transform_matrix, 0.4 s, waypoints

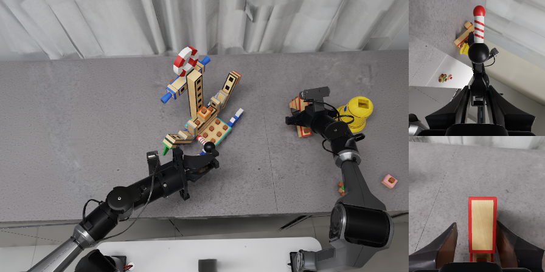R 464 -319 65, 74 12 -66, 15 -99 0, 49. L 238 -12 211, 49 -84 -22, 47 4 88, 20. Camera -6 -8 888, 42 1 -91, -2 -100 -2
right matrix: 0.649 0.155 0.745 0.464 0.102 -0.988 0.116 -0.319 0.754 0.001 -0.657 0.065; gripper: 0.049
left matrix: 0.733 0.474 0.488 0.238 0.534 0.044 -0.844 -0.012 -0.422 0.879 -0.221 0.211; gripper: 0.020

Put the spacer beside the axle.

right matrix: 0.677 0.090 0.731 0.418 0.057 -0.996 0.070 -0.341 0.734 -0.005 -0.679 0.094; gripper: 0.050
left matrix: 0.733 0.473 0.488 0.238 0.534 0.045 -0.845 -0.012 -0.421 0.880 -0.220 0.211; gripper: 0.000
